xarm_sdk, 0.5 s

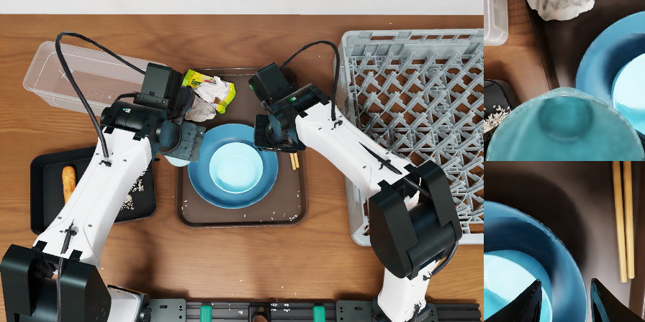R 359 -24 93, 17 13 -98, -2 -99 -13, 33. L 335 170 159, 30 -6 -95, -22 -97 -1, 73. Camera 28 34 907, 33 1 -94, 1 -100 -1
right.set_servo_cartesian([359.4, -24.4, 93.3, -172.4, -9.4, -2.7])
right.set_gripper_position(303)
left.set_servo_cartesian([334.9, 170.3, 159.2, -179.5, -18.0, -13.1])
left.set_gripper_position(678)

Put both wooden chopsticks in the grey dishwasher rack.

right.set_servo_cartesian([479.8, -66.7, 83.6, -179.3, -12.8, 6.5])
right.set_gripper_position(329)
left.set_servo_cartesian([322.1, 63.6, 129.4, -179.5, -17.9, -30.7])
left.set_gripper_position(302)
